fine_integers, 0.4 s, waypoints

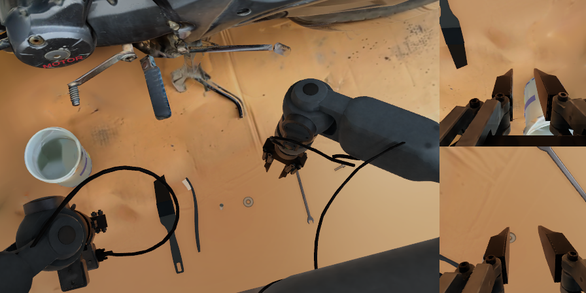R 295 -99 82, -19 16 -97, -66 -75 1, 30. L 270 299 173, 17 0 -99, 0 100 0, 21. Camera 122 70 1226, 22 -5 -97, -24 -97 0
29521,-9915,8201,-28349,10802,3693,2960,27035,29888,17276,13,29715,-63,2139

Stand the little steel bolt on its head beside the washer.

27801,-20484,7047,-28474,15528,-3690,3024,27020,29889,17269,11,29724,-82,2136
